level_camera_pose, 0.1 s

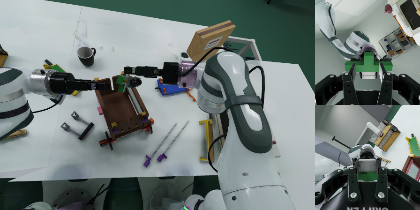R -13 438 330, -98 16 6, 17 81 56, 40. L -88 480 287, 98 -16 -7, 17 80 57, 48. Camera 868, 17 89 43, 98 -19 0
R497609332402516506517581556040 L478620322598484493517580557048

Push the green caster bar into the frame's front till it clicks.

R497609333401516506516581556001 L478620322598484494517580557048
